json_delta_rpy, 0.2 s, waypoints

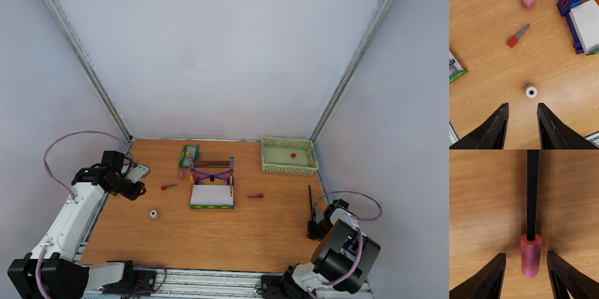R 182 -451 14, -4 2 -100, -19 -98 -2, 42. L 288 290 201, 31 -15 -94, -43 -91 1, 30. Camera -51 -64 895, 63 2 -77, 3 -100 0

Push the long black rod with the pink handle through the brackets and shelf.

{"right": {"position": {"x": 5.7, "y": -3.9, "z": 0.8}, "rotation": {"roll": -0.7, "pitch": -1.3, "yaw": 0.6}}}
